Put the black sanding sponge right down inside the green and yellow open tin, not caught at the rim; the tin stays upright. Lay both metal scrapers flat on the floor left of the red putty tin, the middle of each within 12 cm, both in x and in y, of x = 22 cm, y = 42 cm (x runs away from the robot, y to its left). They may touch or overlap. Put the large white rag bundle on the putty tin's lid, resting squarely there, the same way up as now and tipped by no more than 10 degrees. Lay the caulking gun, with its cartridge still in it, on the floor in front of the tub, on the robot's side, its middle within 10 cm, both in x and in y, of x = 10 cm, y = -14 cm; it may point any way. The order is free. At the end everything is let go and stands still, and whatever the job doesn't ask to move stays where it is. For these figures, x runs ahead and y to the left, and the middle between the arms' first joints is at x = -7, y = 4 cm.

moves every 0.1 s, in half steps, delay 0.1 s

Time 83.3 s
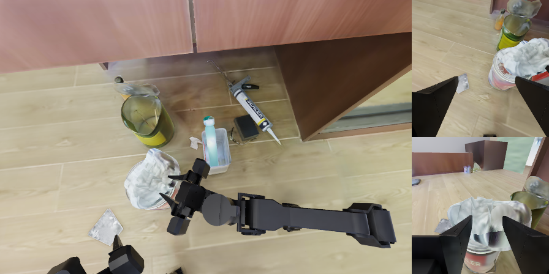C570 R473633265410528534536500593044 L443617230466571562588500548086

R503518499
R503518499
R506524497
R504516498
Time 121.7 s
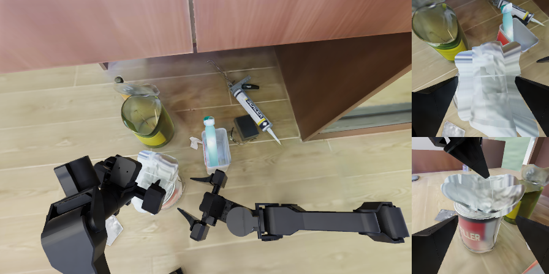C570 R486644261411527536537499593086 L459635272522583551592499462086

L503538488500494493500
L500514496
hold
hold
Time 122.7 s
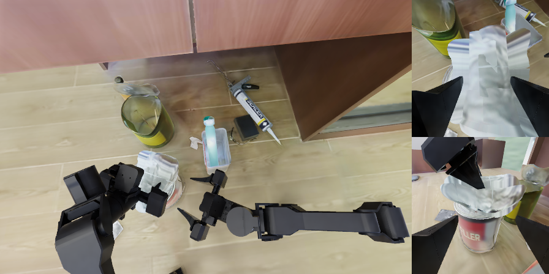C570 R486644261411527536537499593086 L460641270523582552594496465051

L498502499500498500460
L501504498499500502460
L500502500500500500462
L498500499500500500462
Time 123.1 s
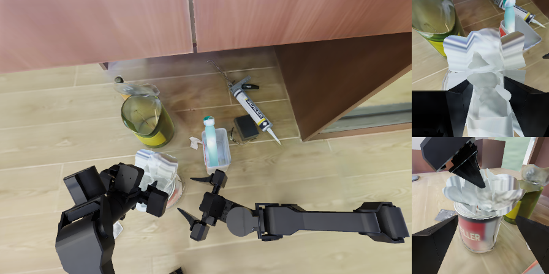C570 R486644261411527536537499593086 L460641270523582553594496465039

L498502499500500500462
L499480502504500509490
L496460502506500517490
L486458508509500521490
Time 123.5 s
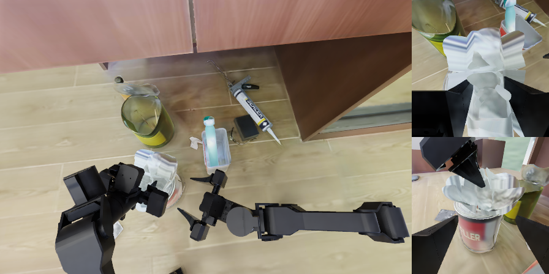C570 R486644261411527536537499593086 L460639270520583553594499465039

L479464513514500520490
L486480508509500512490
L495490504504500505490
L500494500
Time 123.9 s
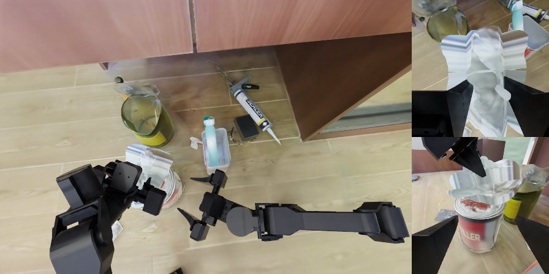C570 R486644261411527536537499593086 L457634272511581557593511466039

L500496500
L500496500
L503494499
L502496501
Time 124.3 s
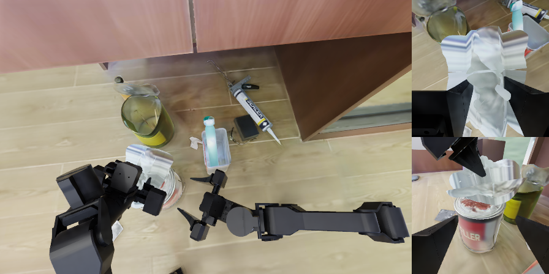C570 R486644261411527536537499593086 L457634272511581557593511466039

hold
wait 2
R506498494500496500500 L511504493497500501490
R513496494500494500500 L517506487494500503490
R517498491501494498500 L523508483491498504490
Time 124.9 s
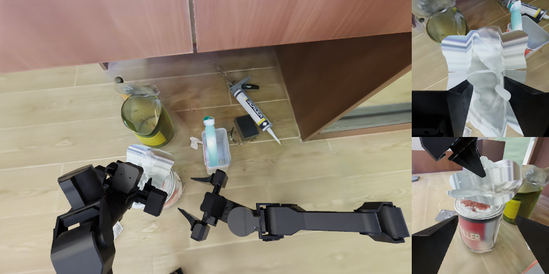C570 R486644260410527535537500593086 L458634271511582557593512465039

R511500493 L516506488492498502490
R511500493500496500500 L516508488492498502490
R513498494500494500500 L520508486492498502490
R516500493 L525510484491500504490
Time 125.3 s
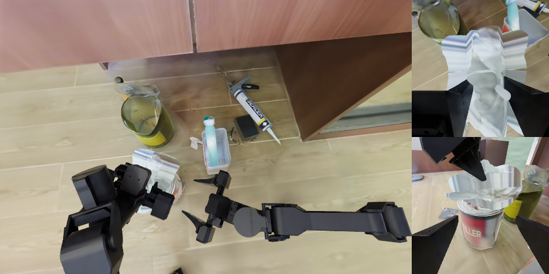C570 R489643259409527532534500594086 L462635268509585552593512465039

R512498491500494500500 L520508486492498502490
R506500497 L513516489494498503490
L509524492
L505520496
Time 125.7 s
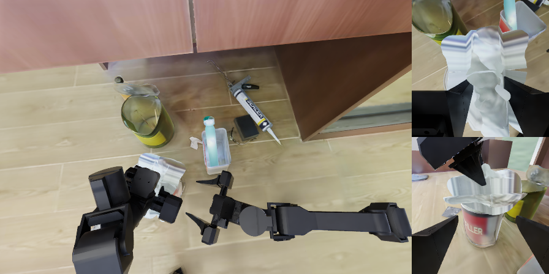C570 R491643258408527529530500595086 L466637266506587548593512465039

L495512501
L486510504
L483508506
L483504506
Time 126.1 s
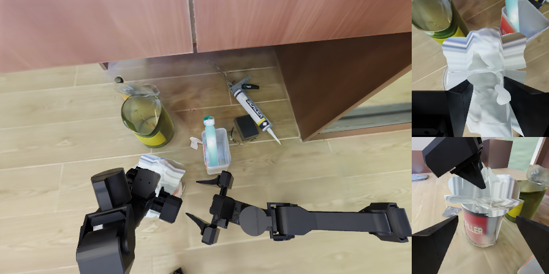C570 R491643258408527529530500595086 L464639266506587549593512466039

L483502506
L484502504
L485502505
L487504506
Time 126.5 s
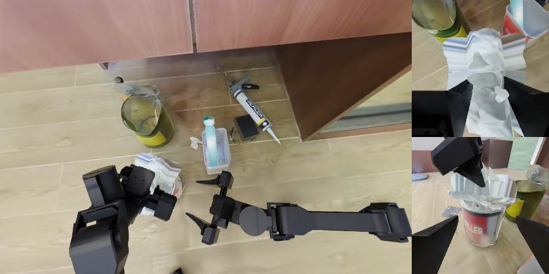C570 R491643258408527529530500595086 L461640267506588548593512466039

L488502505
L491502504
L491504504
L491506504
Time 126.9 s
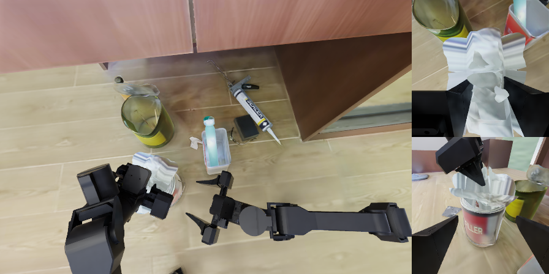C570 R491643258408527529530500595086 L459640268506588548593512466039

L489506503
L491504504
L492506502
L491506504
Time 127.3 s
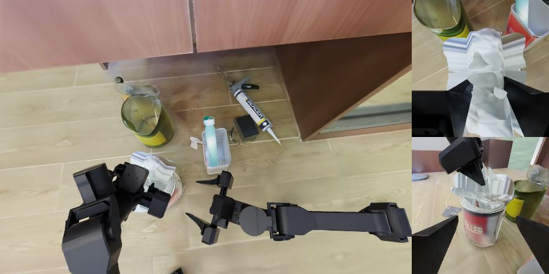C570 R491643258408527529530500595086 L457640268506587548593512466039

L491506504
L491506504
L491506504
L491506504
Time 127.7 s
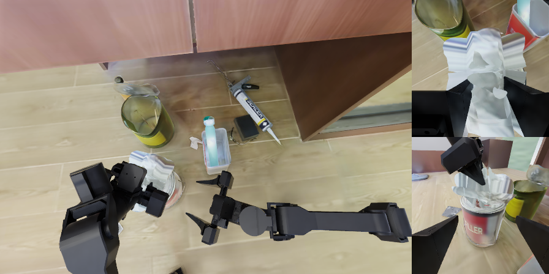C570 R491643258408527529530500595086 L456641269507587548593512466039

L491508504
L494506503
L496504500
L498506499
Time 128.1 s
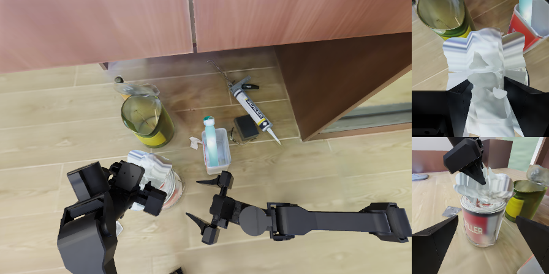C570 R491643258408527529530500595086 L455641270507587549593512466039

L500506500
L498506499
L498506499
L500506500
L498506499
L498506499
L500506500496500500540
L498506499496500500540
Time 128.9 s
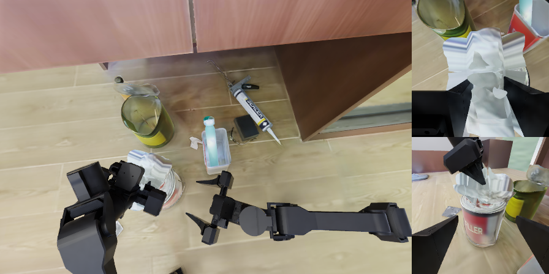C570 R491643258408527529530500595086 L455641270507587549593512466039

L498506499497500501540
L499504502500500500525
L502500501500500500505
hold
